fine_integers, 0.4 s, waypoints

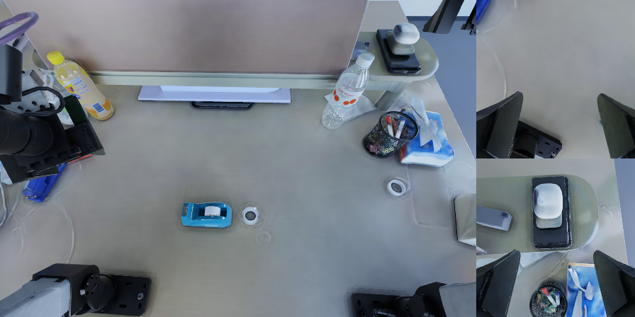R 507 -377 278, 86 -4 -51, -5 -100 0, 86. L 232 344 185, 44 26 -86, 50 -87 -1, 87. Camera 55 5 554, 46 6 -89, 6 -100 -3
50720,-37698,27847,27127,-741,15401,8610,23248,34425,18470,-28011,-7441,-7620,8700

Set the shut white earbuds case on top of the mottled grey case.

51109,-37361,27220,27202,-228,15652,8664,23252,34425,18469,-28062,-7435,-7668,8700
